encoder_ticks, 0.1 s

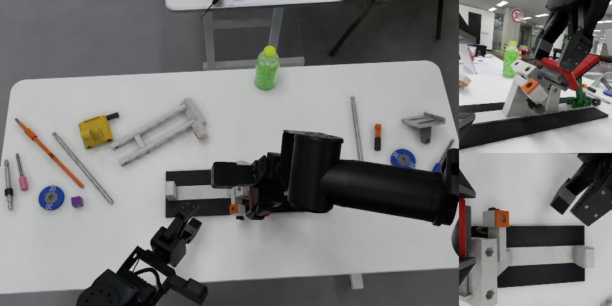R joints -78 -30 98 -101 -44 59 31, 428 -41 129, 1 27 -96, 100 -2 0, 64. L joints -9 50 -62 -106 -41 15 17, 409 87 103, 78 -60 -20, -25 0 -97, 75. Camera 154 25 1107, 37 -2 -93, -6 -100 0
1158,1703,3159,895,1542,2717,2406,64,1945,2622,1341,841,1578,2217,2241,75

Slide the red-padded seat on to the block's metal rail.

1155,1707,3163,909,1550,2706,2416,23,1945,2622,1341,842,1578,2217,2241,75
